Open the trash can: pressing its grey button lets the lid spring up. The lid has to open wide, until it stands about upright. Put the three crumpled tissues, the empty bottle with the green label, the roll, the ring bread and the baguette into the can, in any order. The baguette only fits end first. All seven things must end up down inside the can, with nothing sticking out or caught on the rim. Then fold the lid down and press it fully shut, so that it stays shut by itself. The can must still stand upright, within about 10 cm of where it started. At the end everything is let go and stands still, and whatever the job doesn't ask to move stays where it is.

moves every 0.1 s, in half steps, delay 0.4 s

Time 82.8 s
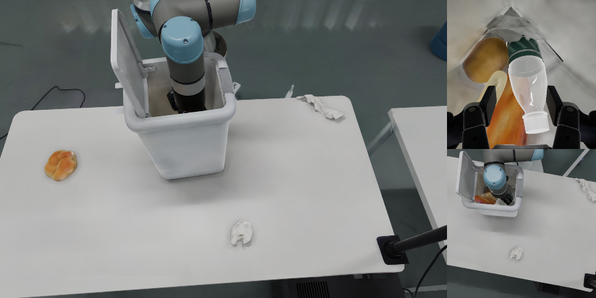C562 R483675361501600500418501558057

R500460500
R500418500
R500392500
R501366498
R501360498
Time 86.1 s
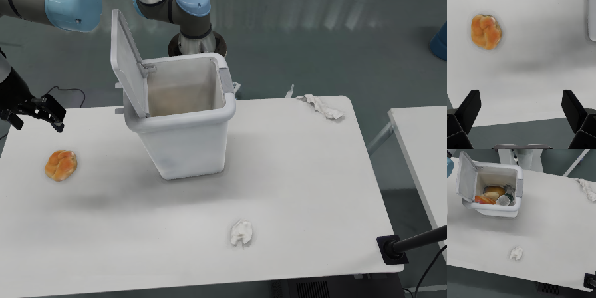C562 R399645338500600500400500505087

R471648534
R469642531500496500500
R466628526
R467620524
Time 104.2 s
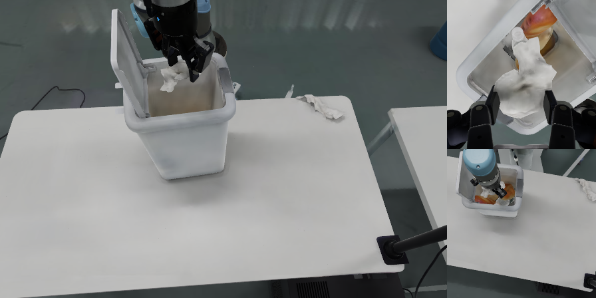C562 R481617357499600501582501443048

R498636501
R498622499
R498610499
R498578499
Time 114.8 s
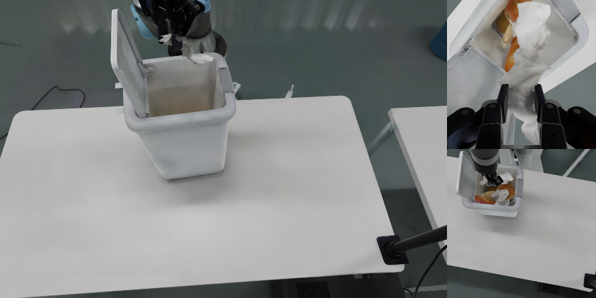C562 R478602358493599489419501558030

R500628500
R499618502
R500586500
R500564500
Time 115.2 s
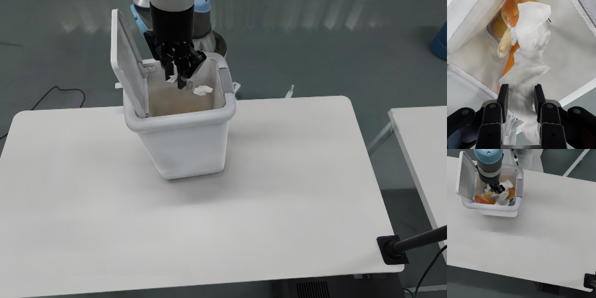C562 R477628358492599488418500557030

R501540498
R500536500
R500532500
R500530500
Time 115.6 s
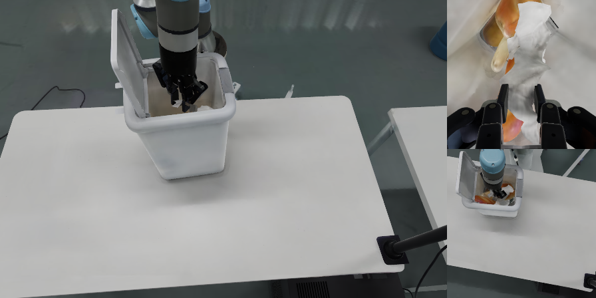C562 R477649358492599488418500557030

R500518500500500500525
R500508500500500500525
R500500500500500500525
R500500500500500500519
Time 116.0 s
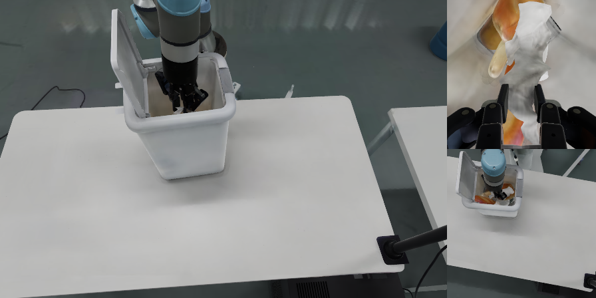C562 R477654358492599488418500557030

R500500500500500500506
hold
hold
hold
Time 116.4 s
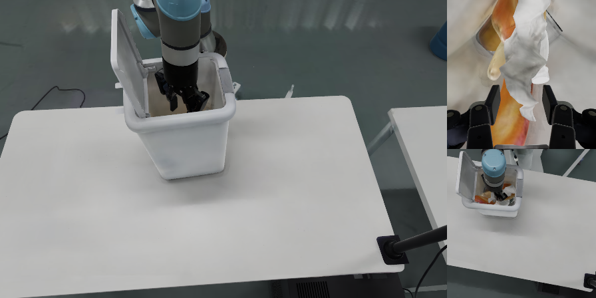C562 R477656358492599488418500557052

hold
hold
R500482500
R500462500
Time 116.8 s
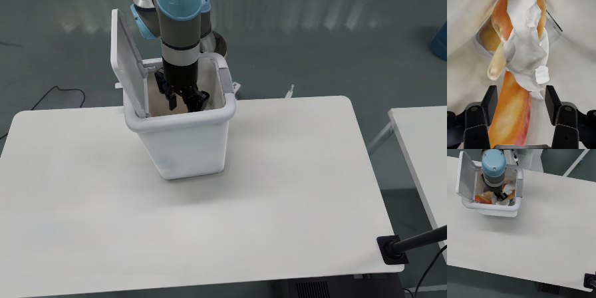C562 R477656358492599488418500557055

R501420498
R501396498
R500370500
R498366501500496500500
R494358507498480501460
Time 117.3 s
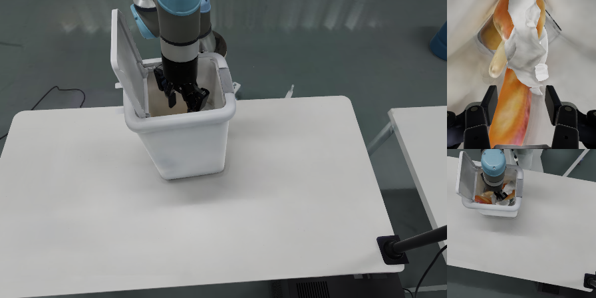C562 R477651358492599489418500557055

R491356510495464503460
R487352519491442502460
R481350524489428503461
R468356527487422501478
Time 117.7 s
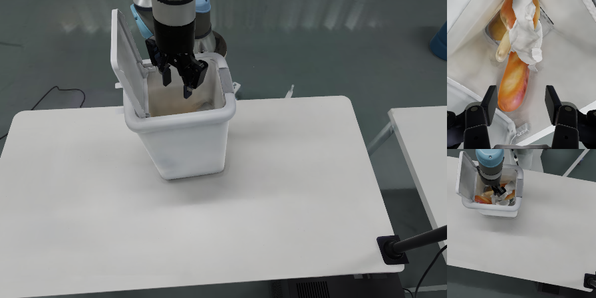C562 R477629358492599488417500556055

R459362522487424501485
R429392511490440499500
R407418501492454500500
R377462489496478499500
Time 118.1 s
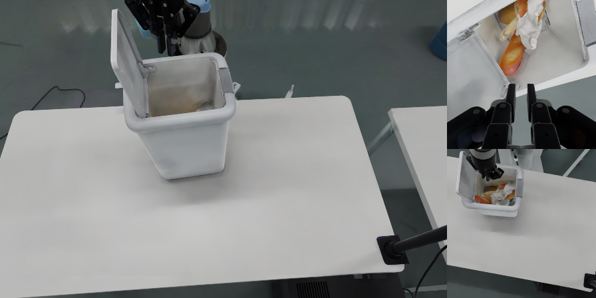C562 R474599362497598480401500515002

R368482482498490499500
R385522481
R411542483
R456578493
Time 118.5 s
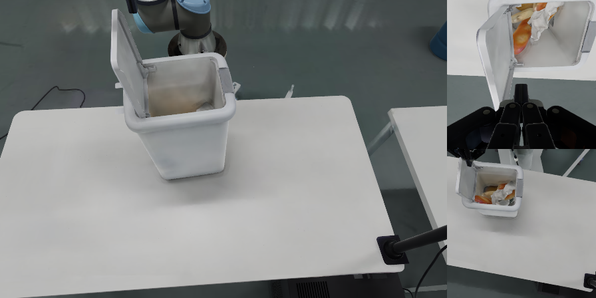C562 R461584363504597475401501486000

R480594497
R530578506
R559546511
R591514517
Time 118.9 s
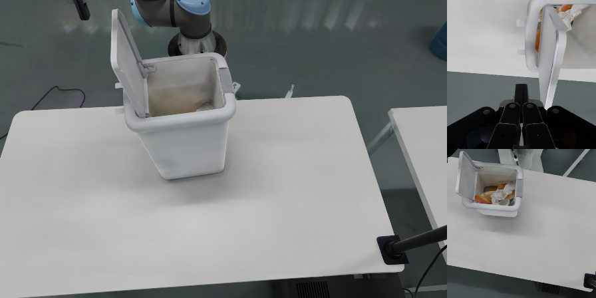C562 R442588360505597475401501483000

R596502519
R603500518
R603508518
R601522518
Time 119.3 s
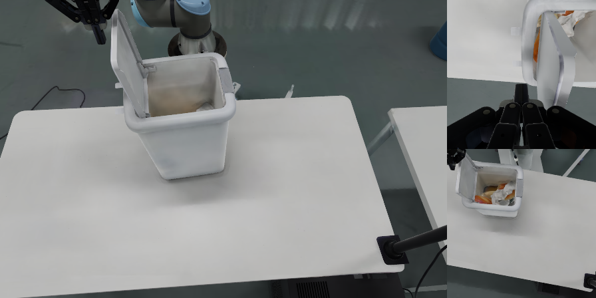C562 R447600361505597475401501483000

R599530517
R591546517
R587556516
R575566513
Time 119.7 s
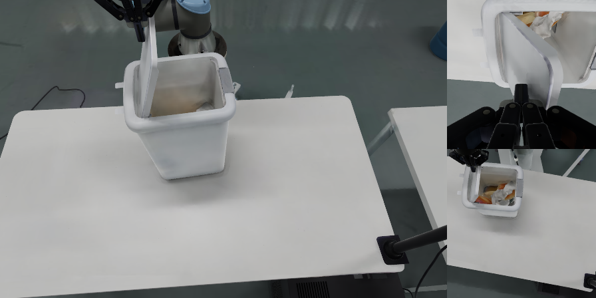C562 R465601364505597475401501483000

R567570511
R551572509
R543570509
R530558506
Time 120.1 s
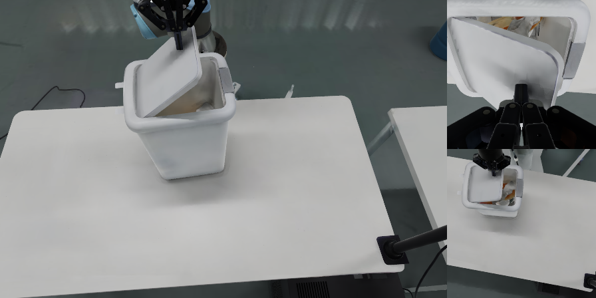C562 R482610367505597475401501483000

R522546504
R510534503
R506528502
R500516500
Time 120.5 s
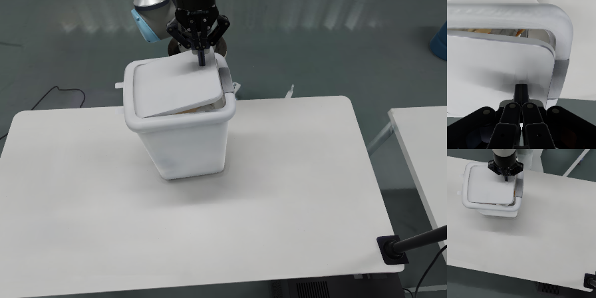C562 R491623369505597475401501483000

R500506500
hold
hold
R500502500
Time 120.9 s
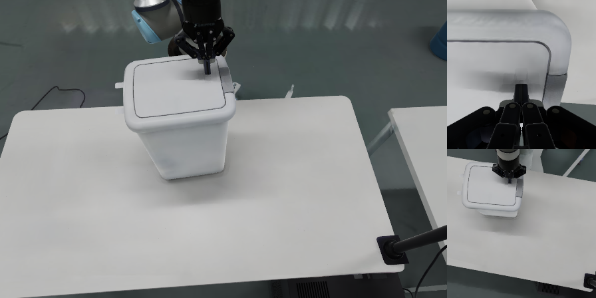C562 R494629369505597475401501483000

R500506500
R500508500
R500508500
R500506500
R500504500
R500506500
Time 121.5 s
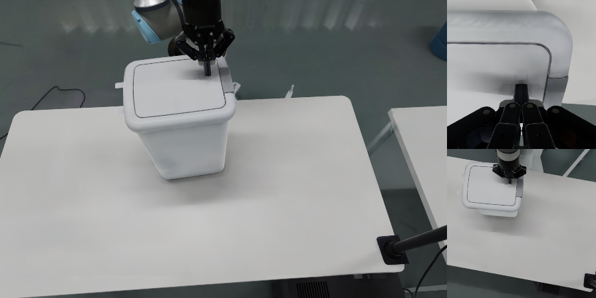C562 R494630369505597475401501483000

R500508500
R500508500
R500500500
hold
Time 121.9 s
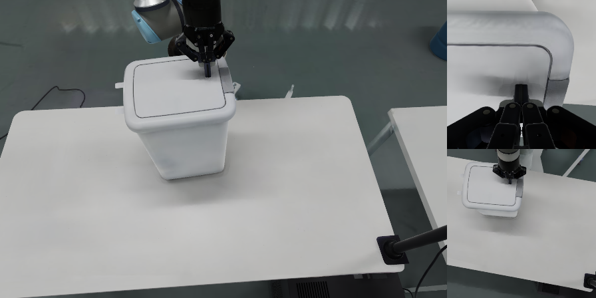C562 R494631369505597474401501483000

hold
hold
hold
R500482500
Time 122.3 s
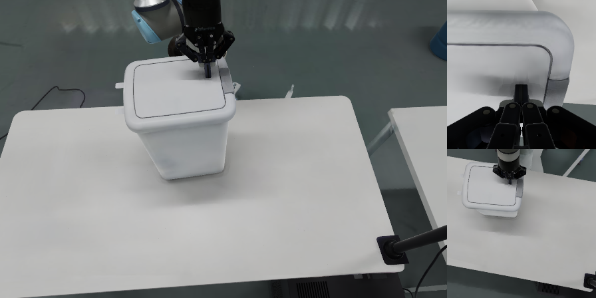C562 R494631369505596474401501483000

R499462502
R506430516498500499540
R513412530498500499540
R528414567498500499540
R538430594500500500540
